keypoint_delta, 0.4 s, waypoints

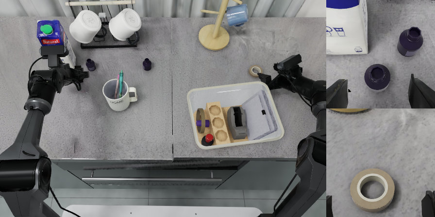R 393 794 538, -41 55 73, 86 -2 50, 74. L -312 752 502, -5 77 64, 100 0 8, 51. Camera 849, 1 90 44, 100 -1 0

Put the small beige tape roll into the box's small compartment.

R479542532491497493495498504 L500500500496500500504500500
